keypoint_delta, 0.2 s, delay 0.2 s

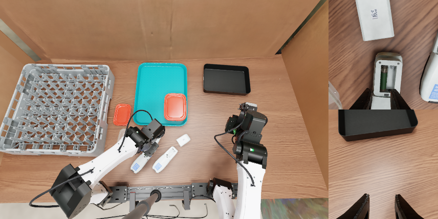R 300 711 243, 20 70 69, 97 -2 -26, 21. L -84 853 152, 4 100 8, 79 1 -61, 19. Camera 945, -1 93 37, 100 1 0

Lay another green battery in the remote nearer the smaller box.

R500500500495500501504500499 L484497513505500511483501487
